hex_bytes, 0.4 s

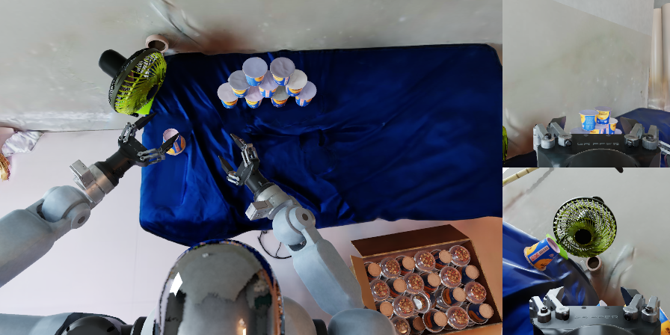R -65 1044 528, -58 12 81, 42 -81 42, 82. L -202 891 510, 68 3 73, 73 0 -68, 81. Camera 1159, 0 91 41, 100 0 0

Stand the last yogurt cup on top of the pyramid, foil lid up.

89B6C78FB8F985EB80344800800800800800800363
